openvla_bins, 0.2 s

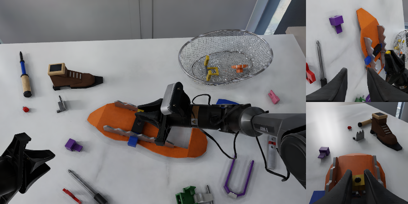R -29 26 646, -93 -5 37, 26 -79 55, 16. L -222 121 512, 46 -11 88, 42 -85 -32, 27. Camera 643, 0 -56 -83

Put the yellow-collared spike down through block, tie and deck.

128 128 128 128 128 128 0 128 128 128 128 128 128 66
